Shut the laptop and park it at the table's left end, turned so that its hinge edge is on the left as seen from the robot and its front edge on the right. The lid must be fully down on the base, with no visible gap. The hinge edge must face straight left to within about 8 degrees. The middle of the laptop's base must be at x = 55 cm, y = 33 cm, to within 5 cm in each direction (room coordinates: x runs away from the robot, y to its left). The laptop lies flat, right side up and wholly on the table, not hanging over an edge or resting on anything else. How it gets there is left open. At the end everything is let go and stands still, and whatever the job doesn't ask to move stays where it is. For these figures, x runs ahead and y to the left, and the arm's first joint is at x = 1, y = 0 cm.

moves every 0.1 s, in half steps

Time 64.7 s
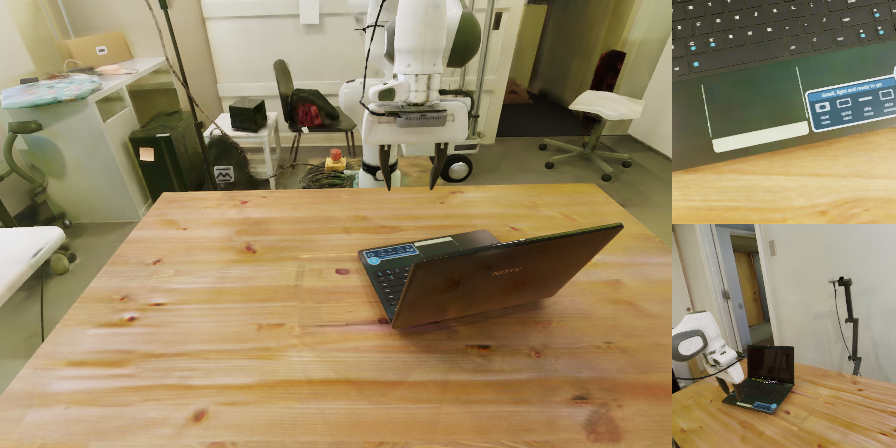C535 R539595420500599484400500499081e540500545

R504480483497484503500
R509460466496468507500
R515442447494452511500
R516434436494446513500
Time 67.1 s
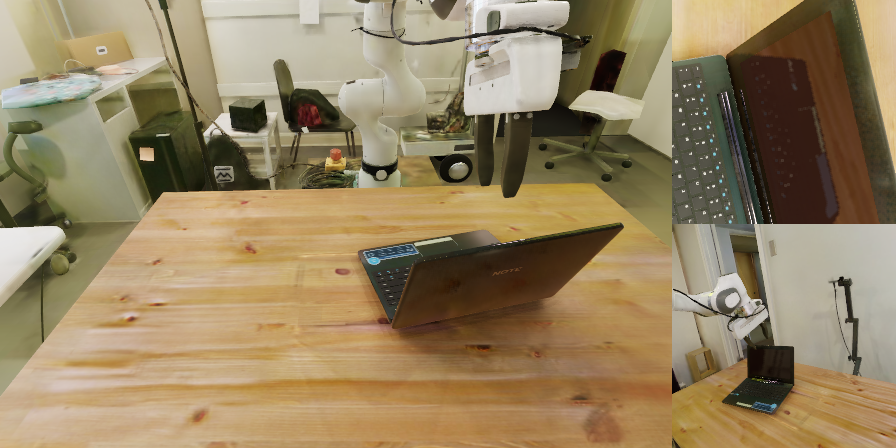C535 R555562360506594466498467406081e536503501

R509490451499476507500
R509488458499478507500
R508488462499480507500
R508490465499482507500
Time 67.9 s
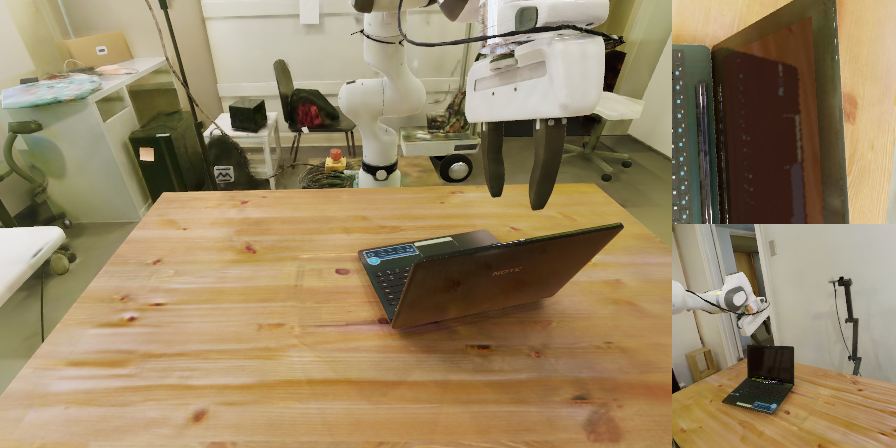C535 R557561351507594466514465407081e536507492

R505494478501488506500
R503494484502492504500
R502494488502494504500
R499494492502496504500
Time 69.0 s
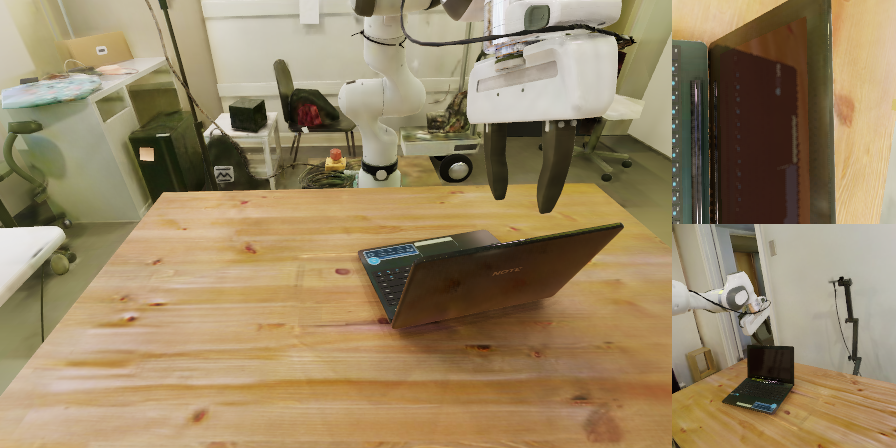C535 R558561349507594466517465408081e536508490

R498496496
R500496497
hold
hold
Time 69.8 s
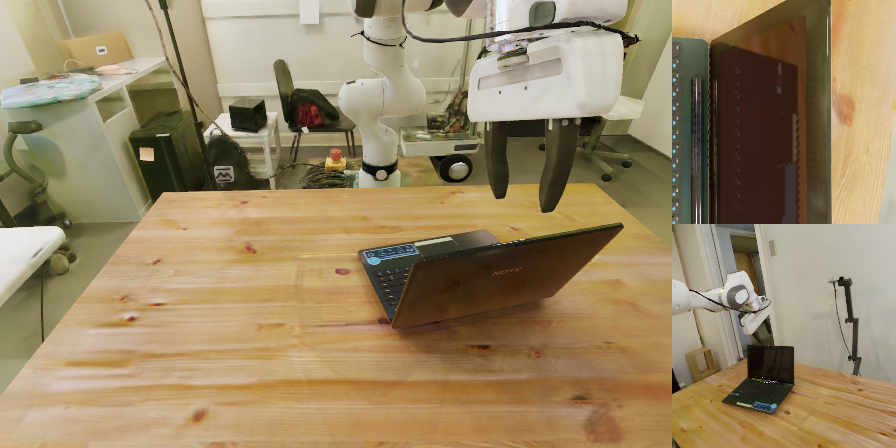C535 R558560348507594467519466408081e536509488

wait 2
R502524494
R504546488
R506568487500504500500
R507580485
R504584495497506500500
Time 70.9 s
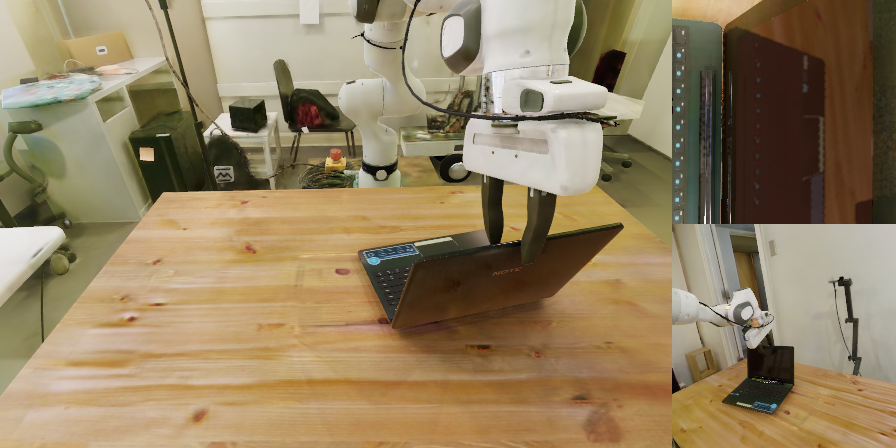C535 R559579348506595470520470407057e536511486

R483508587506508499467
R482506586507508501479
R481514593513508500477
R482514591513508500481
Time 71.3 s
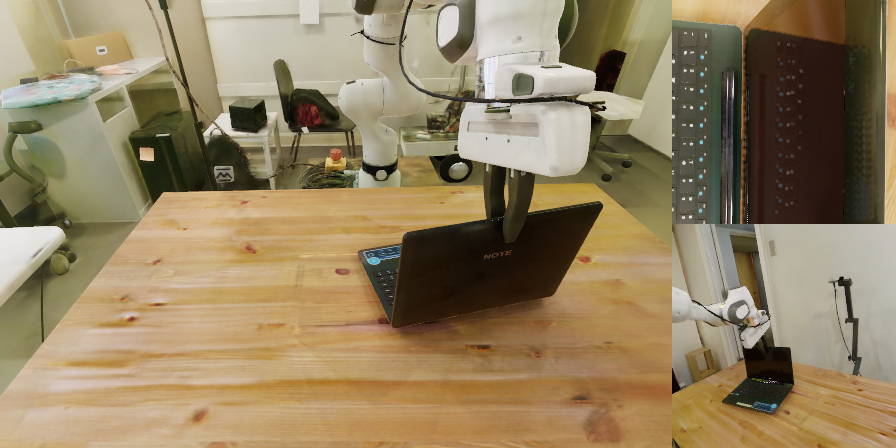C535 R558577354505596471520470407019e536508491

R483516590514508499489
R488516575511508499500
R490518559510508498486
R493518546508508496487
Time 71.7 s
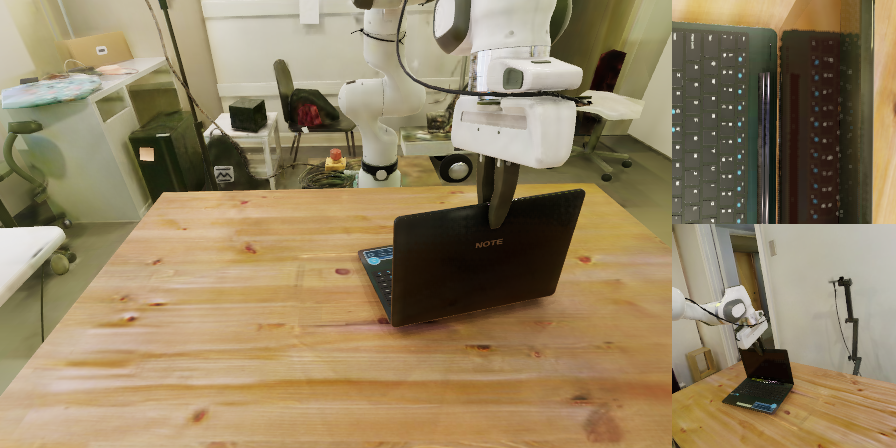C535 R556576361503597475521475405011e536505495

R495516535504506495489
R498516524502506494490
R499516520499506494491
R499516517499506494491
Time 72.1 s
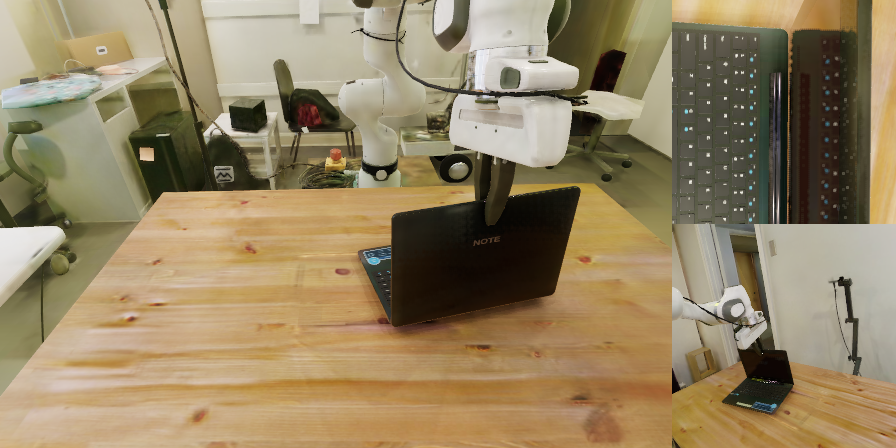C535 R556576363503597476521476405010e536505496

R499494517499506494491
R499470517499506494491
R500470516499506494491
R501470511498506493492
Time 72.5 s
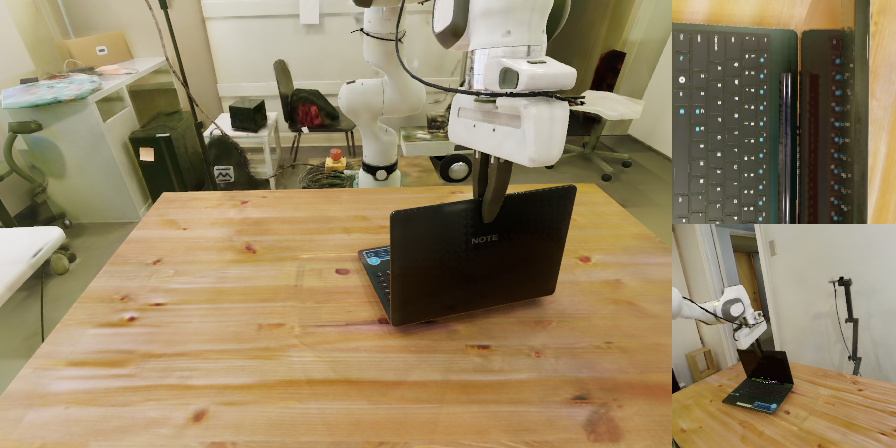C535 R555577364502598478521479405008e536505497

R502470504495506493493
R503468503495508493493
R503468503495508493493
R503468503495508493493
R503468503495508493493
R503468503495508493493
R503470503495508493493
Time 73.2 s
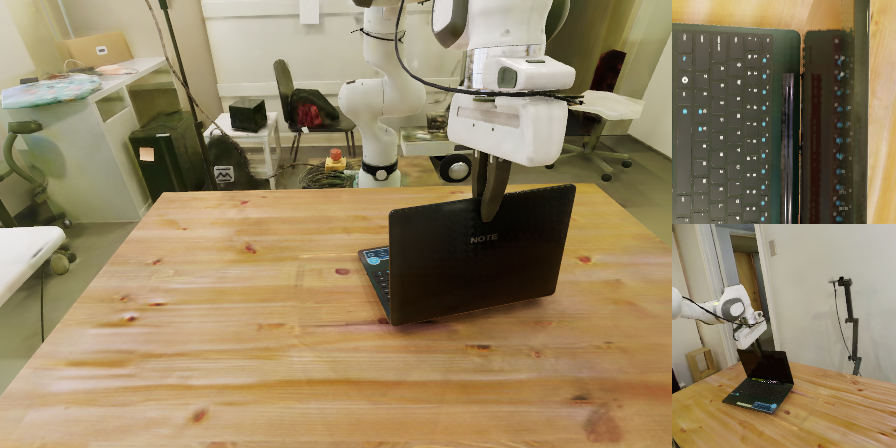C535 R555576364502598478520478404008e536505497

R504470501495506493493
R509476502497504495493
R512482502497502495493
R512486502
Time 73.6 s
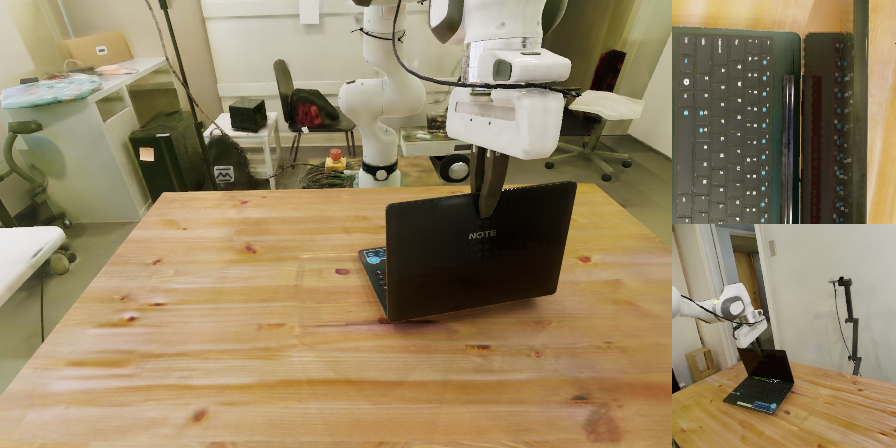C535 R554574364503597478518477404008e536504498

R512486502
R512486502
R512486502
R512486502
R512488502
R510490500
R507496501
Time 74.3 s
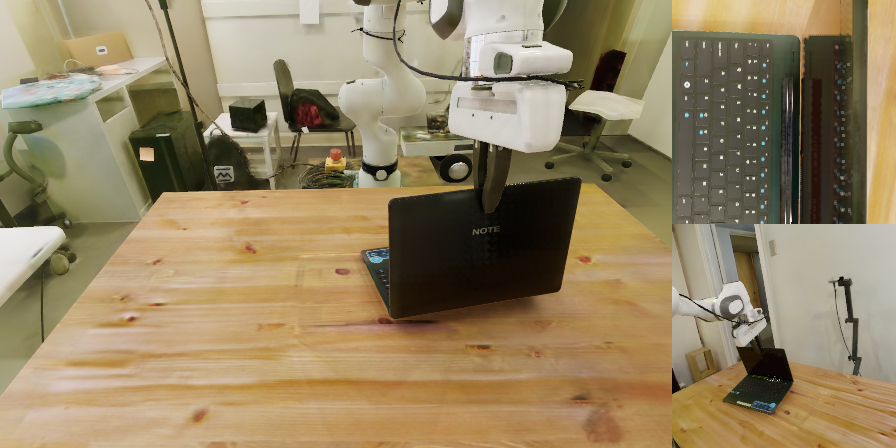C535 R555573365505597477517476404008e536504499

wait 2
R501504498
R501504498
R501504498
R501504498
R501504498
R501504498
R501504498
R501504498
R517504504499492502493
R535504508499486502493
R563504515499472502493
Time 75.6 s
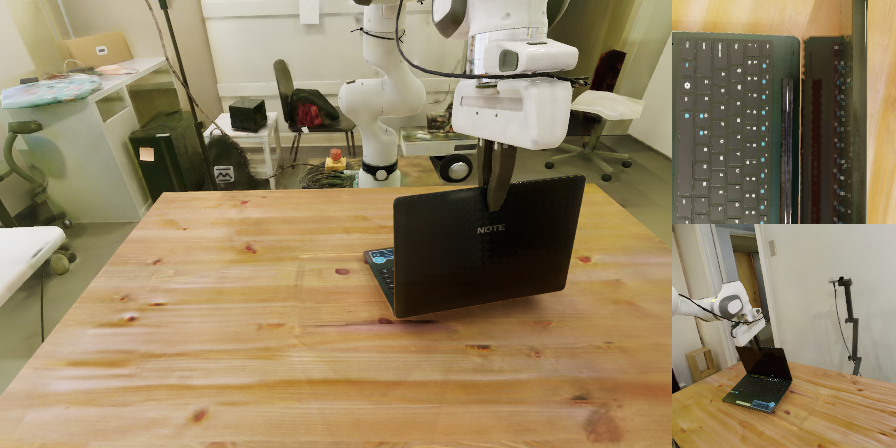C535 R558572365505597476519476405008e536504499

R583504521499460502493
R573504524502462501493
R577506529502460501493
R577508535502456501493
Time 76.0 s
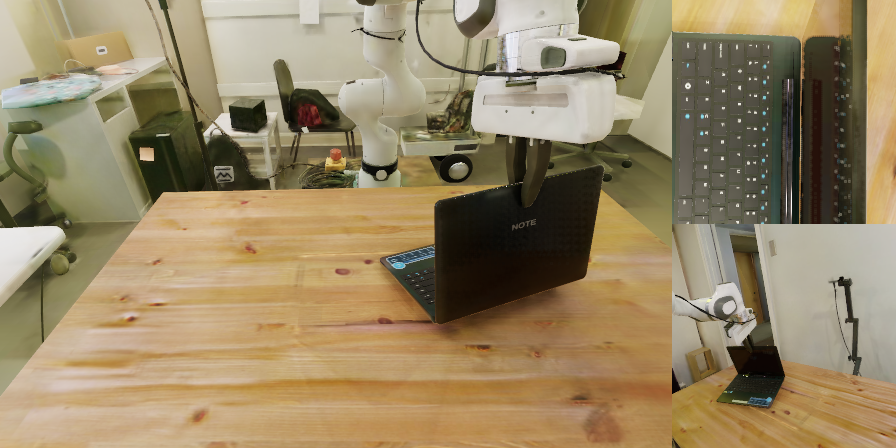C535 R571572367510597477534475409008e538504499

R562506532502460504493
R566506536502458504493
R569506538502454504493
R558506537502460504493
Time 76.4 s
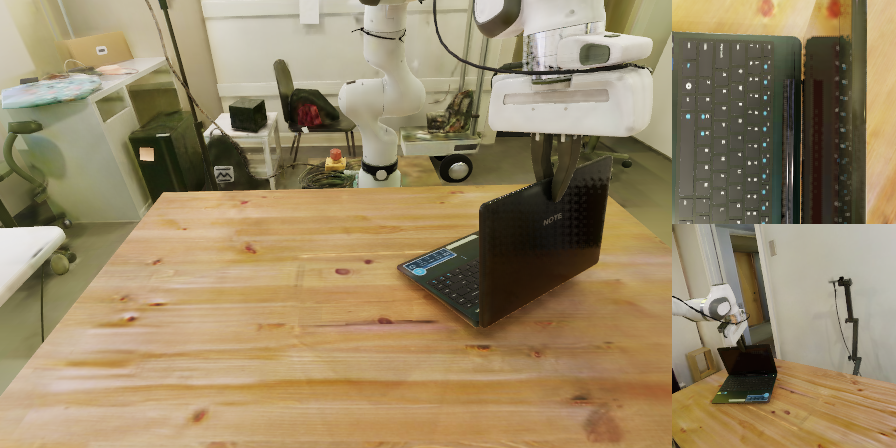C535 R582572370514597478550474417008e539504500

R562506541502458504493
R567508544502456504493
R555508540505460504493
R560508544505458504493
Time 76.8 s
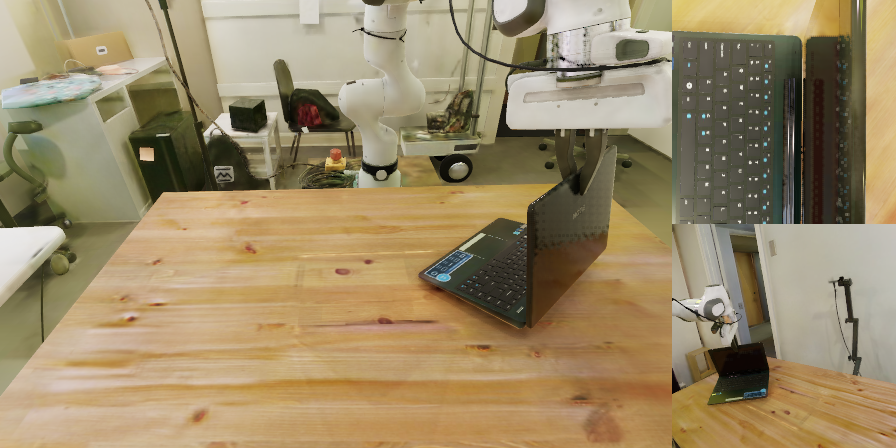C535 R593572374518596480563473427008e541504500

R564508548505454504493
R551508542505460504493
R559510545506458505493
R562510548506454505493
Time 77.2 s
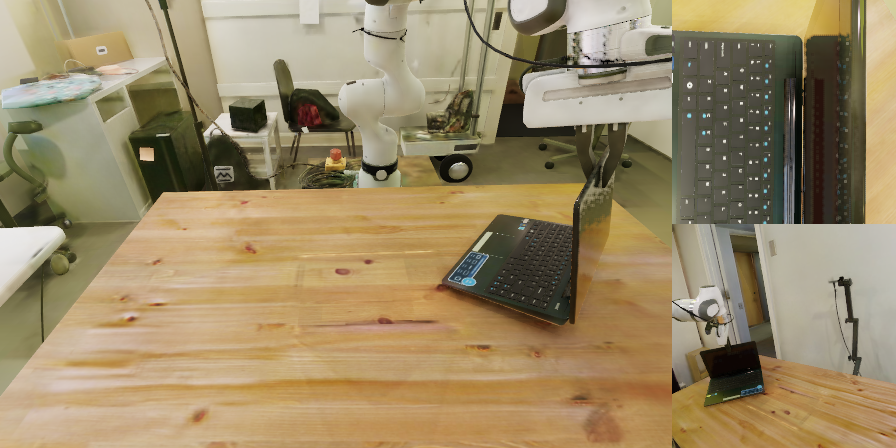C535 R603571379521596482575473440008e542504501

R550510540506462505493
R557510544506458505493
R563510543506454505493
R549510535506460505493
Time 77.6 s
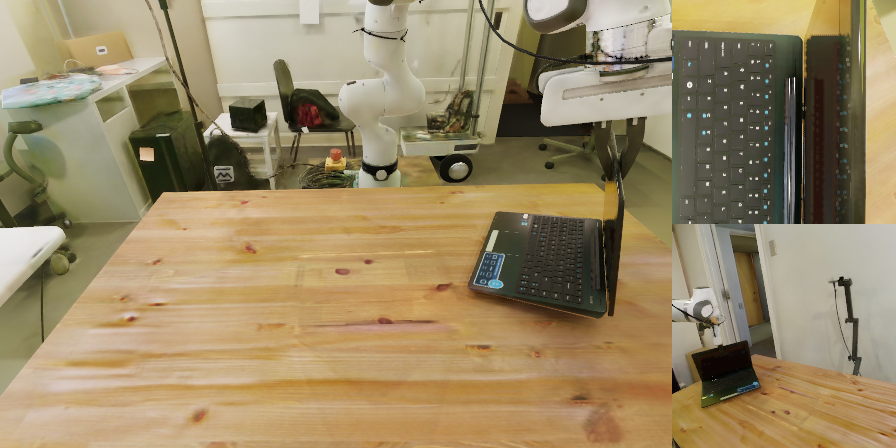C535 R613572384523596486585473455008e544504501

R556508538507458504493
R562508541507454504493
R549506532507462504493
R556506536507458504493
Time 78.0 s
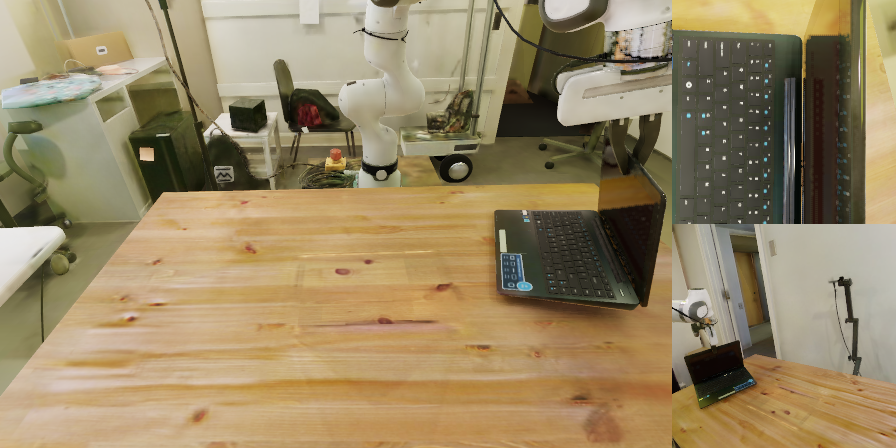C535 R621572389524597489591474469008e545504500

R565504538506454502493
R550502528506462502493
R553502527506462502493
R549500525506464502493
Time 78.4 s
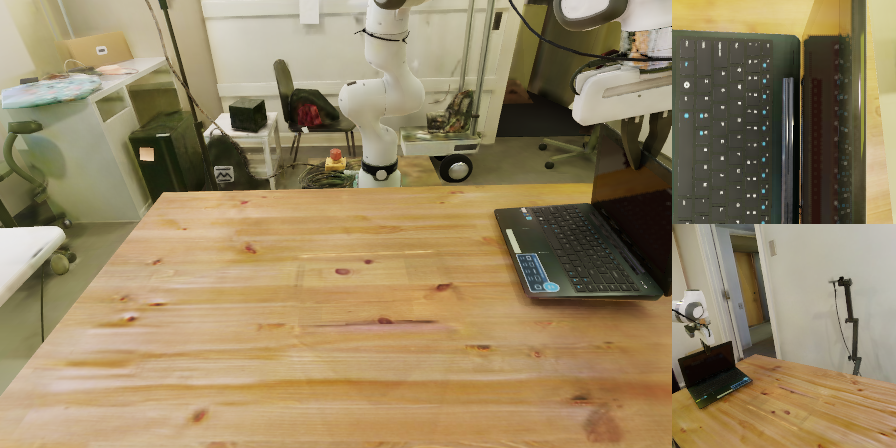C535 R629573395524597494596475485008e547505499

R549498522504464501493
R537498515504472501493
R532502508503476500493
R529508503503480500493
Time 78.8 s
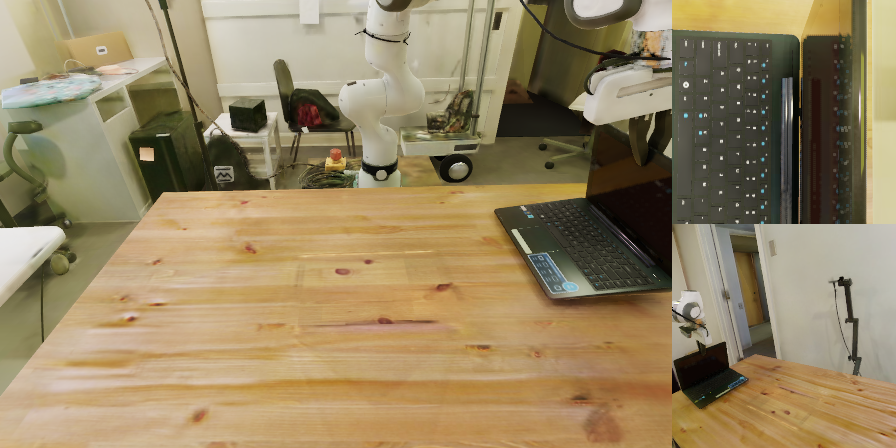C535 R635573400524597499597476498008e548506498

R526510500503480500493
R525512497503482500493
R521514494503486500493
R516518490501488498493
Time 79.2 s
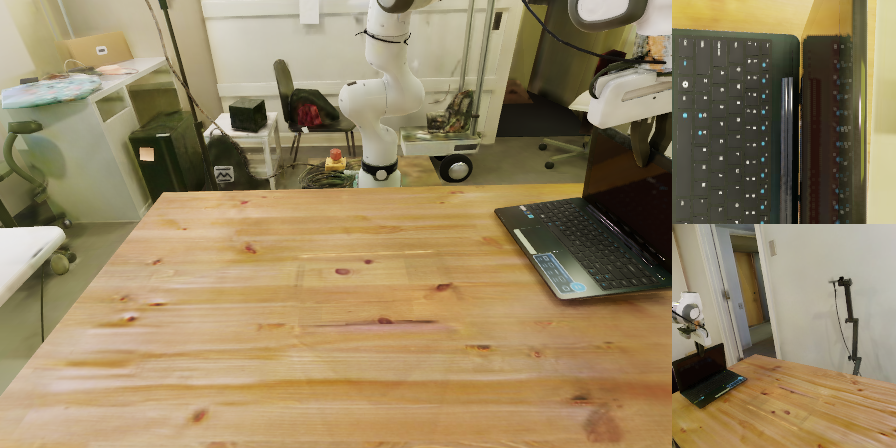C535 R637575401524597501597476503008e548506497

R513520487501492498493
R511522486501492498493
R509518486500494500493
R509516486500494500493
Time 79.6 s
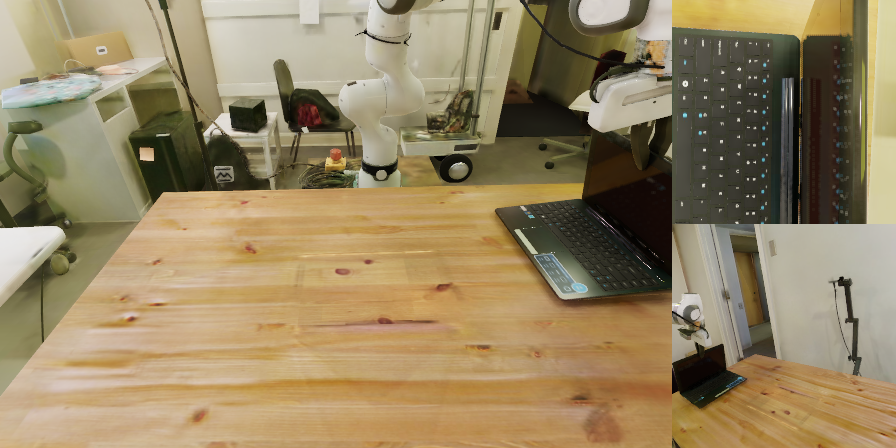C535 R638576401524597501597476504008e549507496

R509514486500494500493
R507514488500494500493
R507512488500494500493
R507512488500494500493
R507512488500494500493
R507512488500494500493
R507512488500494500493
R507512488498494499493
R507512488498494499493
R507512488498494499493
R507512488498494499493
R489508494498496499540
R471504497498500499540
R442514502500502503540
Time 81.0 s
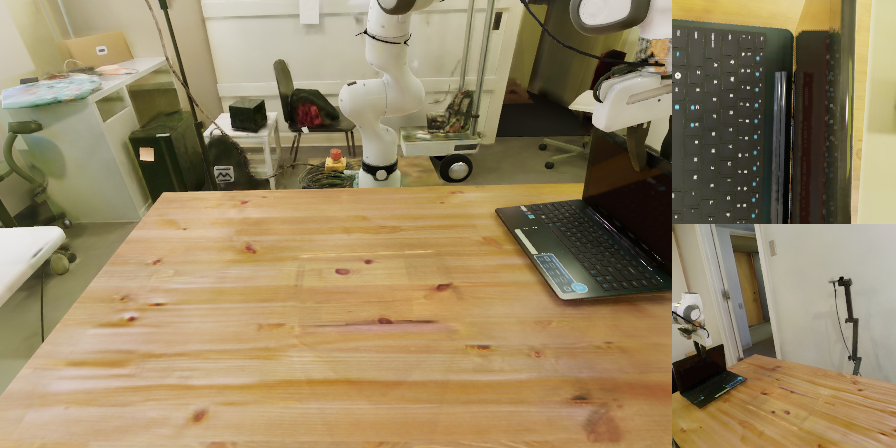C535 R639575400526597500596474505043e549507496

R411526505502502510540
R383538508503502515530
R368546513503500518516
R371548522505500519500
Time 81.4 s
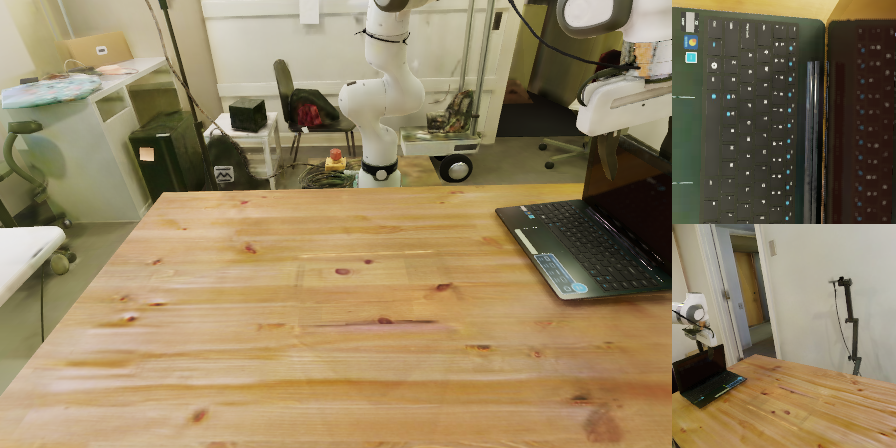C535 R630577397524597499597476504080e547506497

R370554526504500521500
R369560527504500521500
R361570528504500524500
R382562528504500521500
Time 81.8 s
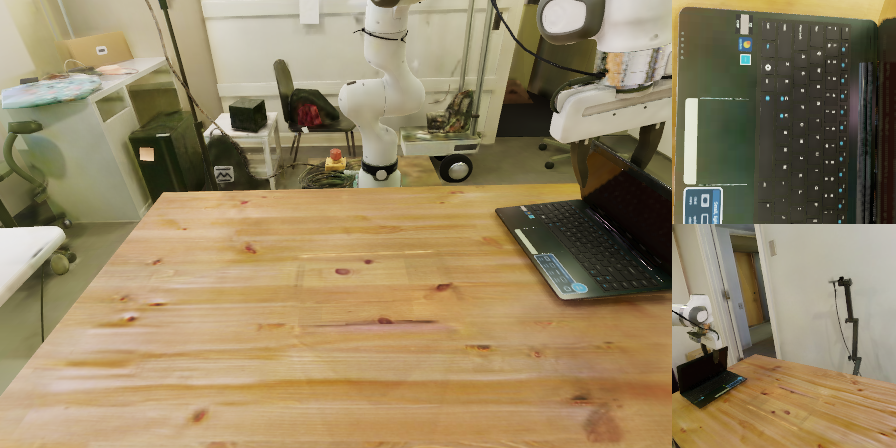C535 R618581397519598500598481504080e545504500

R386572526502500523500
R387580524502500523500
R393582524501500524500
R393594524501500524500
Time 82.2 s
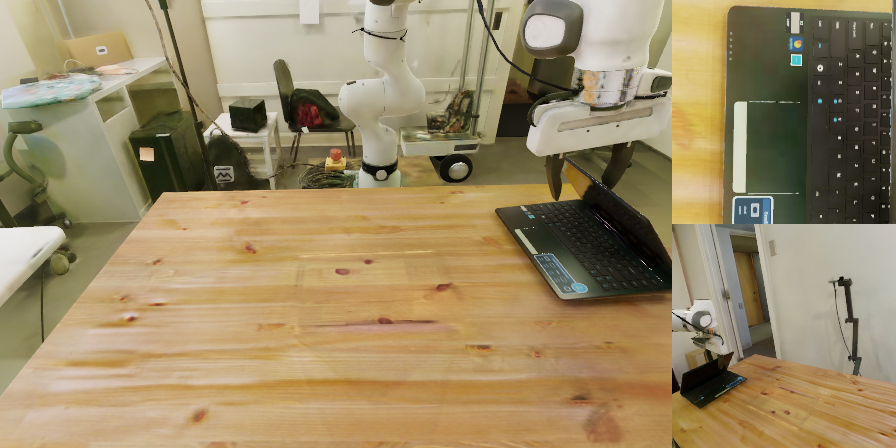C535 R610587397514599500599486504080e544504501

R396600523501500524500
R406594524501500521500
R413600524502500520500
R420606522502500520500
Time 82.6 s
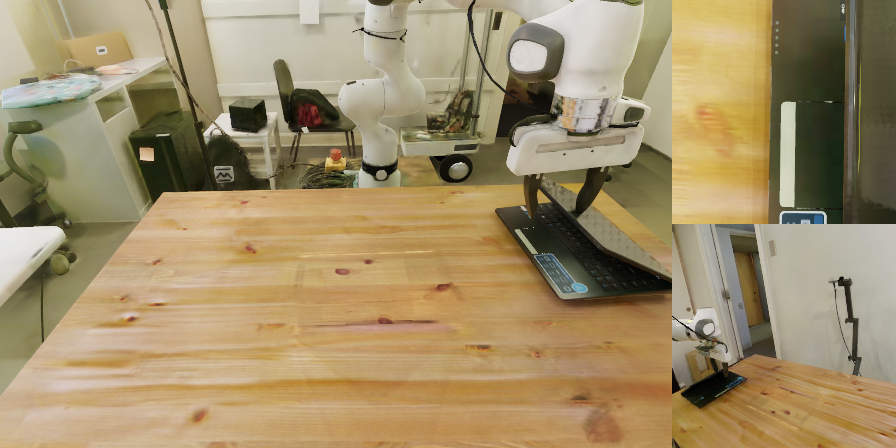C535 R602599397507600499600493504080e543504501

R431588521502500517500
R440588520501500514500
R445584520501502511500
R451582519502502510500
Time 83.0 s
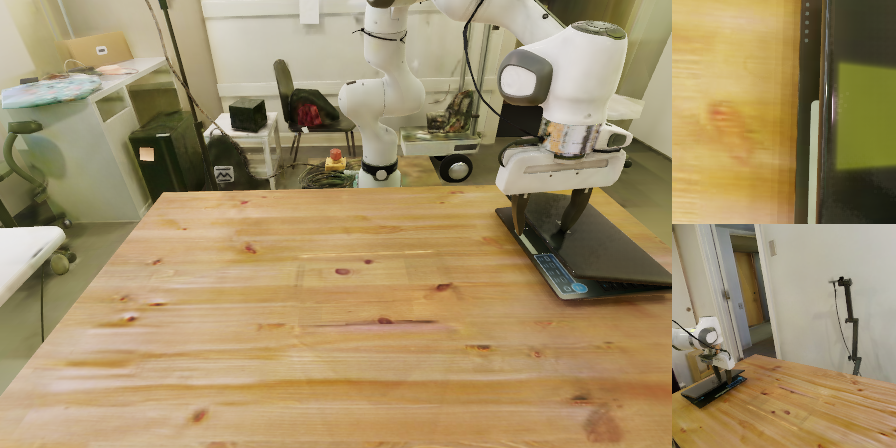C535 R599608397504600499600496505080e543505498

R452582520502502510500
R455564520502504510500
R455548520502504510500
R458502520502504510500
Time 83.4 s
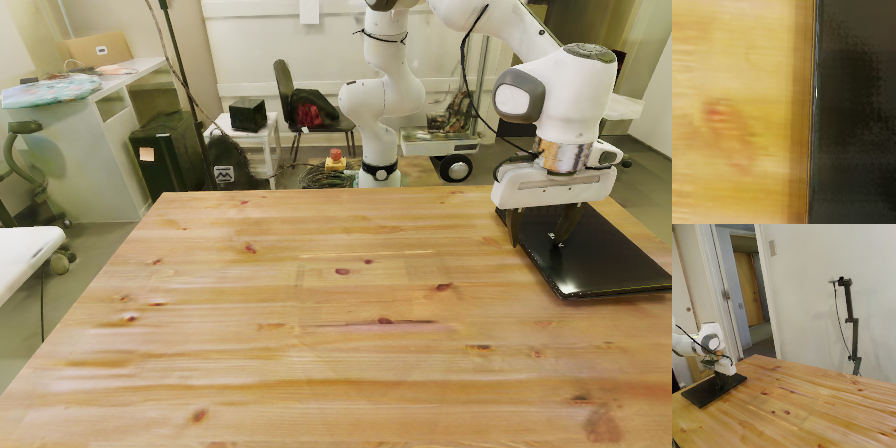C535 R598615397504600499600496506080e543506496

R458464520502504510500
R450418524502504510500
R441384532505504509500
R428364544506504508500
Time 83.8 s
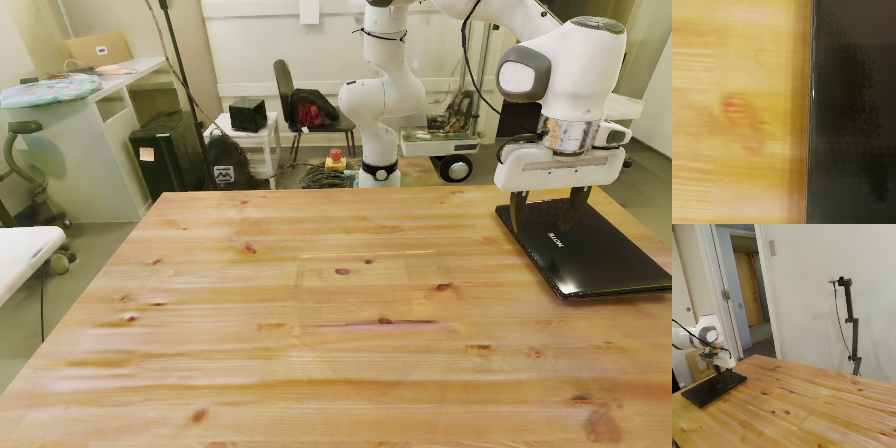C535 R597603396503600497600497505080e543504501

R417360554506502508500
R425406550508502506500
R438456545508500506500
R453498539511500506500
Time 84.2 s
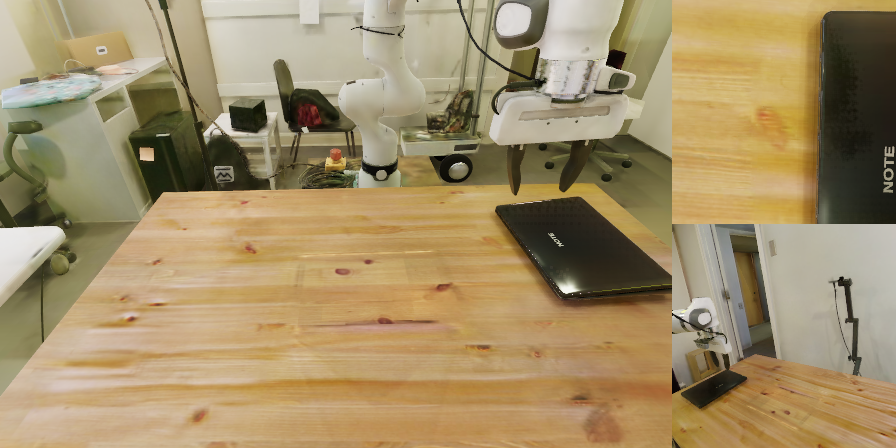C535 R592585398503600495600498505080e541501510

R459522534511500506500
R462528531511502506500
R462526531511502506500
R462526531511502506500
R462526531511502506500
R462526531511502506500
R462526531511502506500
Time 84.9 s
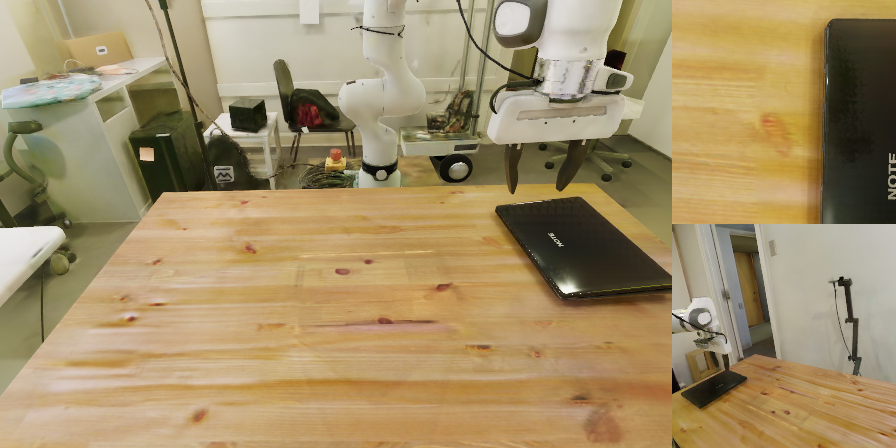C535 R591585399502600497600498505080e541501510

R467522525509500505500
R475512518
R486502511
R492496509
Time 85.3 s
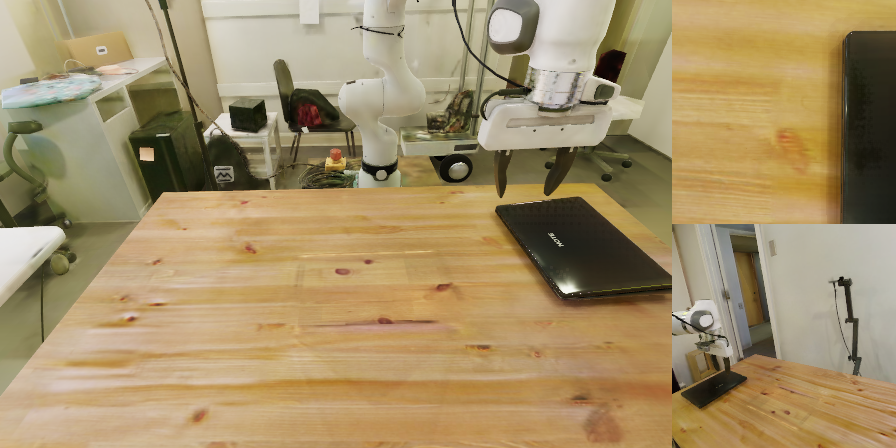C535 R587589401500600501600500504080e541501510

R496496507
R496494507
R496494507
R496494507
R496494507
R496494507
R496496507
R498498506
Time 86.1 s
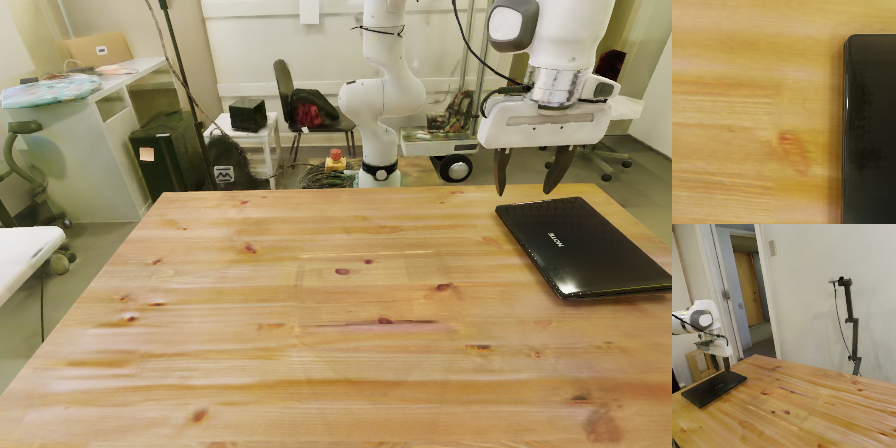C535 R587588402500600501600500504080e541500511

R497500503
hold
hold
hold
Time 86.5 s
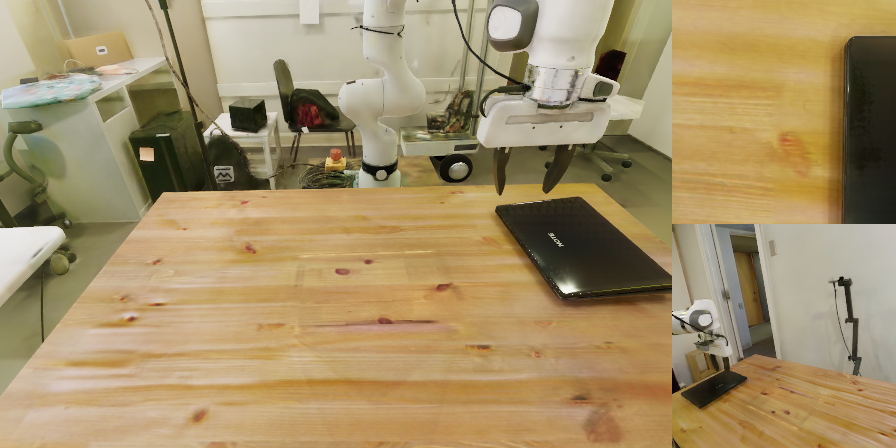C535 R587588402500600500600500505080e541500511

hold
hold
hold
hold
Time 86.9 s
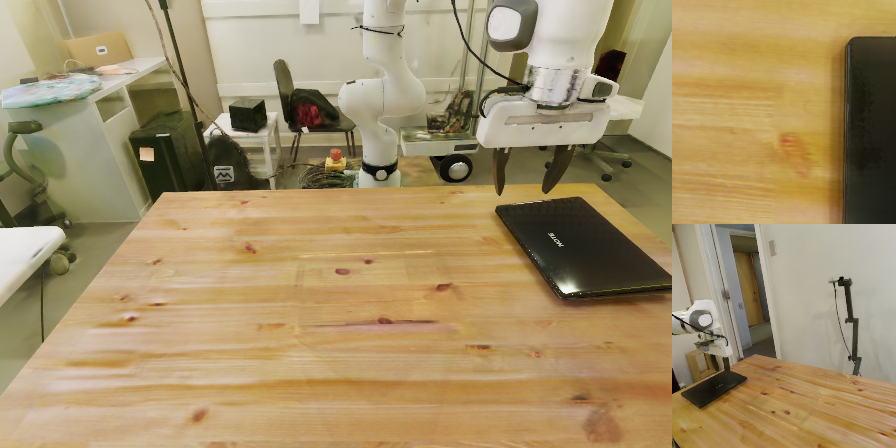C535 R587588402500600501600500505080e541500511

hold
hold
hold
hold
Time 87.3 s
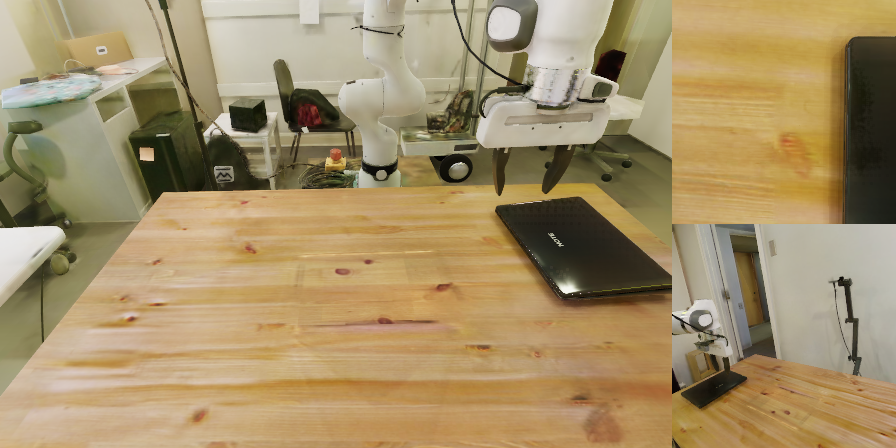C535 R587588402500600501600500504080e541500511

done
